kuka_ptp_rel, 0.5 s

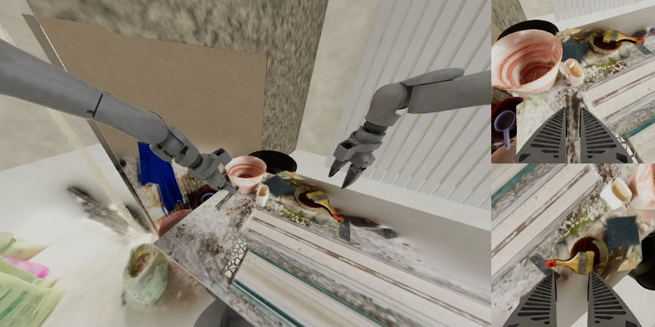R joints 101 -65 -158 -107 17 -7 66, 510 -370 256, 17 0 -99, 93 34 16, 60. L joints -89 44 155 -123 -106 19 0, 514 80 195, 34 -43 -84, -81 -59 -3, 24. Base. Camera 45 26 638, 84 -1 -54, 0 -100 1

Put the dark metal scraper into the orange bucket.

L: PTP_REL {A1 -0.89, A2 9.97, A3 -1.37, A4 -2.07, A5 -4.67, A6 -9.93, A7 6.56}
L: GRIP(20.4)
